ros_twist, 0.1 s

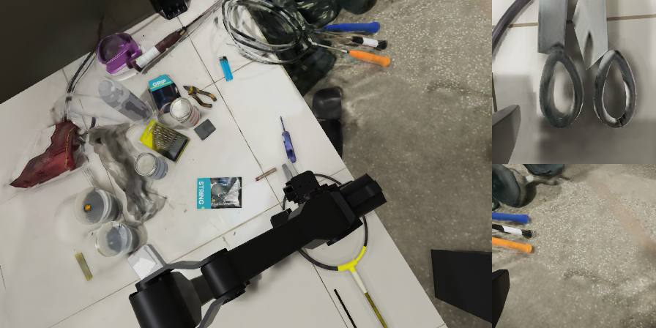R 345 -315 297, 77 -1 -64, -1 -100 1, 86. L 153 122 42, 18 5 -98, 42 -91 3, 78. Camera 91 144 764, 22 18 -96, 4 -98 -18

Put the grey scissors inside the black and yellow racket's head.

right_twist: {linear: {x: 0.000, y: 0.000, z: 0.000}, angular: {x: 0.00, y: 0.00, z: 0.00}}
right_gripper: {position: 0.086}
left_twist: {linear: {x: 0.017, y: 0.004, z: -0.066}, angular: {x: 0.01, y: 0.00, z: 0.08}}
left_gripper: {position: 0.078}
